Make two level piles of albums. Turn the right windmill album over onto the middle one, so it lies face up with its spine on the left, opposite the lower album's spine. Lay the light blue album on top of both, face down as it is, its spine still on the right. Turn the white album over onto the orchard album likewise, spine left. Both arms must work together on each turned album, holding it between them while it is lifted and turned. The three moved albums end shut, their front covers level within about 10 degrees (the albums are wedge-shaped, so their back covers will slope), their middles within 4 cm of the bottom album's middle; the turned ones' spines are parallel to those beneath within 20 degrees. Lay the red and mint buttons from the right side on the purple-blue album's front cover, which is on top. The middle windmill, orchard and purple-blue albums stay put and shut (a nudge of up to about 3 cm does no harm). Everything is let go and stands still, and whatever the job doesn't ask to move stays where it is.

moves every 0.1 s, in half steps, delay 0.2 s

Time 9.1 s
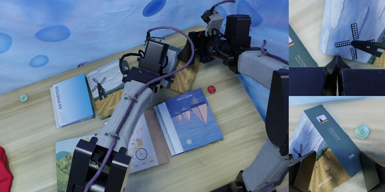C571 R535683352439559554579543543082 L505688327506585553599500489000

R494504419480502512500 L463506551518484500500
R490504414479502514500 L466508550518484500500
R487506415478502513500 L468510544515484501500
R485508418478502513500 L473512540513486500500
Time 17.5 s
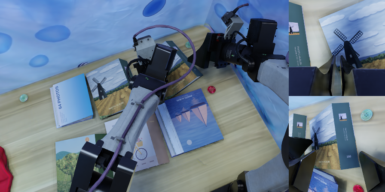C571 R541672343434553553574556537082 L506686330489577563595489529008

R500510496 L497482501
R499504497 L496496498
L498506499
L498506499
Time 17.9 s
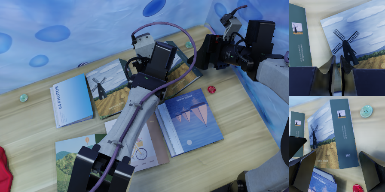C571 R541674342434555551574556536082 L506682330489576564594487530008

L500506500
L500506500
L502506501
L500506500
L500504500
L500506500
L502504501
L502504501
L500504500
L500504500
L500504500
L500504500
L500504500
L500504500
R498502504512494499500 L506506492501490498500
R497504505523490498500 L511506483502480496500
R498506508532486498500 L511506479504472493500
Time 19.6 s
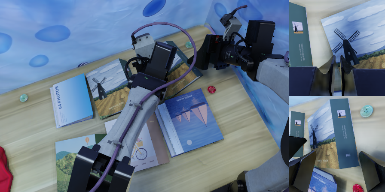C571 R541674342434554551574556537082 L506682330489576564594488531008

R498510504535484498500 L517502475504468493500
R499524502526488498500 L515510483505476494500
R502536501517494497500 L508518493505484496500
R504542502510498498500 L498526490503490499500
